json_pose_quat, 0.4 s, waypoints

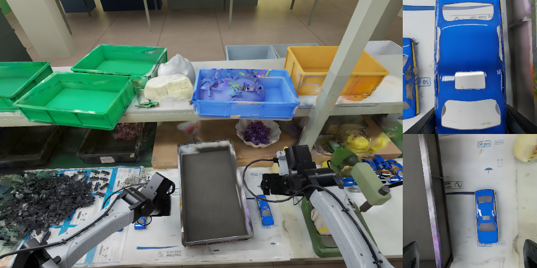R 305 -269 225, 46 15 -88, 1 -99 -16, 85. L 292 142 131, 42 -5 -91, -2 -100 5, 52. Camera -80 -21 890, 70 0 -71, -3 -100 -3
{"right": {"position": [0.305, -0.269, 0.225], "rotation": [0.079, -0.969, 0.014, -0.236], "gripper": 0.085}, "left": {"position": [0.292, 0.142, 0.131], "rotation": [0.025, 0.976, -0.006, 0.217], "gripper": 0.052}}

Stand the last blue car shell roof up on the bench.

{"right": {"position": [0.306, -0.295, 0.233], "rotation": [0.000, -0.968, 0.006, -0.250]}, "left": {"position": [0.286, 0.158, 0.050], "rotation": [-0.004, 0.977, 0.000, 0.214], "gripper": 0.011}}
